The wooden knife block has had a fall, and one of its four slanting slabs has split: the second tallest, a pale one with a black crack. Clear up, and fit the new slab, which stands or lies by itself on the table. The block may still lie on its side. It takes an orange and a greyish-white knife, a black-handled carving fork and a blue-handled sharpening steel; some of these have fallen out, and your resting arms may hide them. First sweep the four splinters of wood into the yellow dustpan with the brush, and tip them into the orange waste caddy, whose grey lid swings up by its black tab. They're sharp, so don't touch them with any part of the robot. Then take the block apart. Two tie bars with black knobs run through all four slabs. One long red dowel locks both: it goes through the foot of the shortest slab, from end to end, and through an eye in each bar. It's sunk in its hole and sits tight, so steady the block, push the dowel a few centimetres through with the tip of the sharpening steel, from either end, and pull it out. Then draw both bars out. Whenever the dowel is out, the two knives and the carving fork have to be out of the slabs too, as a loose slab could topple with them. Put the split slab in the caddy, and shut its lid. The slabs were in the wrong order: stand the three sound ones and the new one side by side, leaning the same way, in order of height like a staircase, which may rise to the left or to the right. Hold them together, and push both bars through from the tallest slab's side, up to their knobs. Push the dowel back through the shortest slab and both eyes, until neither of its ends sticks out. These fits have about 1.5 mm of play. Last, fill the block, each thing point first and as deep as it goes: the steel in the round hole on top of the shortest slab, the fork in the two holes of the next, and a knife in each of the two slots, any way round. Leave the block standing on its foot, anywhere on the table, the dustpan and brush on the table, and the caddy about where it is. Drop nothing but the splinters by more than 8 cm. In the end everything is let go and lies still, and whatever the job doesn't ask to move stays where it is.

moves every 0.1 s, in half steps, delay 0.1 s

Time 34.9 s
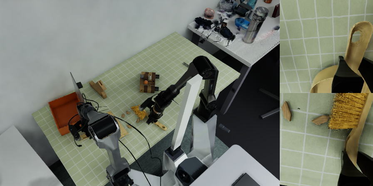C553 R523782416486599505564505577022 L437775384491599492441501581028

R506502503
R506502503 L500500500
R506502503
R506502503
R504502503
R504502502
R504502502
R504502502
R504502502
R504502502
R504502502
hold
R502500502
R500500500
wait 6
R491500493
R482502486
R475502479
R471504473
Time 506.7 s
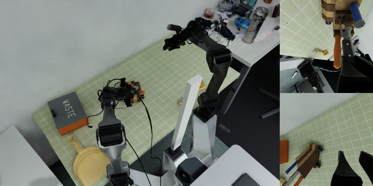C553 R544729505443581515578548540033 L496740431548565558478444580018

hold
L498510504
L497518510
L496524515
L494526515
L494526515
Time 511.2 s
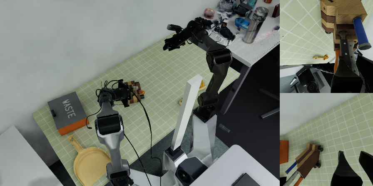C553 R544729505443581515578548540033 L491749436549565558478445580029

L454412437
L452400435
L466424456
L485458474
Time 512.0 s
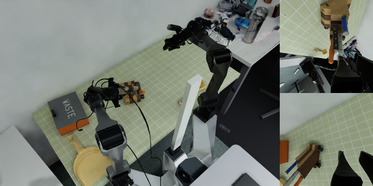C553 R544729505443581515578548540033 L482734426550565558477445581029

L502490498
L502490498
L500490498
L498490496
L500490496
L500490498
L500490498
L500490496
L500490498
L500490498
L500490498
L500490498
L500490498
L500490498
L500494498
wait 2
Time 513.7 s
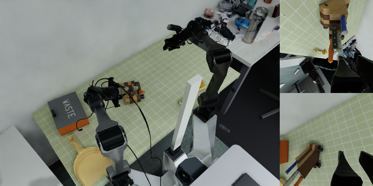C553 R544729505443581515578548540033 L482733425549565558478444580029

done
